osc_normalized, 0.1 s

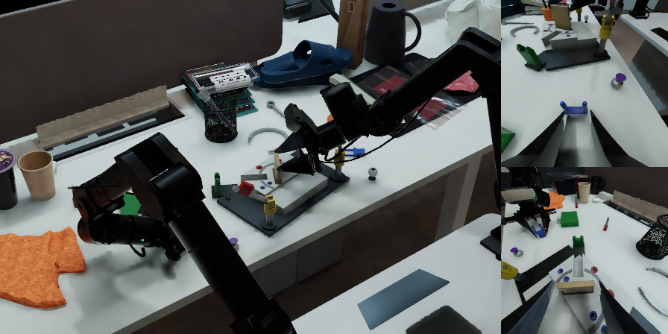R 402 -1 86, 46 75 -48, 86 -51 1, 62. L 375 247 12, -6 -87 -50, -100 7 0, 35. Camera -506 682 918, 67 -44 -60, -56 -83 0

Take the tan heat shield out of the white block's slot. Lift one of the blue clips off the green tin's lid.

[-0.002, 0.000, 0.000, 0.000, 0.000, 0.000, -0.40, -0.002, 0.000, 0.002, 0.000, 0.000, 0.000, 0.22]
